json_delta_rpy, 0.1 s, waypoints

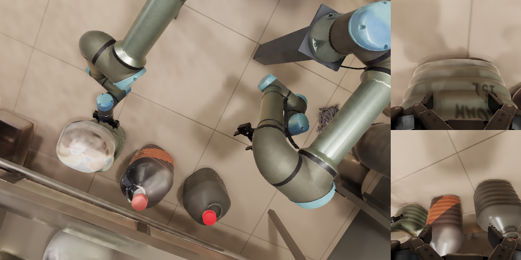R -479 -282 458, -62 30 -72, -43 -90 0, 87. L -765 375 130, -59 1 -81, -2 -100 1, 87. Camera -314 85 1531, -18 -14 -97, 43 -90 5

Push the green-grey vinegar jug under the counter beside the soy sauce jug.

{"right": {"position": {"x": 1.0, "y": -0.1, "z": -0.4}, "rotation": {"roll": 0.1, "pitch": -0.3, "yaw": -0.5}}, "left": {"position": {"x": -7.1, "y": 4.9, "z": 9.3}, "rotation": {"roll": 0.5, "pitch": 0.5, "yaw": 2.3}}}
